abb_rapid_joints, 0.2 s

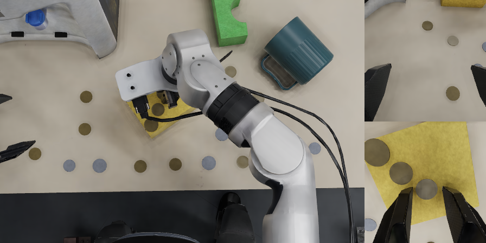R joints -97 -16 77 41 17 27 73, 320 29 62, -9 23 -97, 94 34 -1, 29. L joints -9 63 16 14 -23 16 -80, 255 267 78, 39 -66 -64, -82 -56 7, 85. Camera 138 -15 852, 16 1 -99, 5 -100 0
T_ROB_R: MoveAbsJ [-96.6,-16.4,77.0,41.5,17.3,26.8,73.3], vmax, fine, tool0;
T_ROB_R: g_MoveTo 29.0;
T_ROB_L: MoveAbsJ [-9.1,63.4,16.4,13.9,-22.6,15.9,-80.4], vmax, fine, tool0;
T_ROB_L: g_MoveTo 84.6;

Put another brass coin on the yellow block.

T_ROB_R: MoveAbsJ [-96.6,-16.5,77.0,41.4,17.3,26.7,73.2], vmax, fine, tool0;
T_ROB_R: g_MoveTo 36.8;
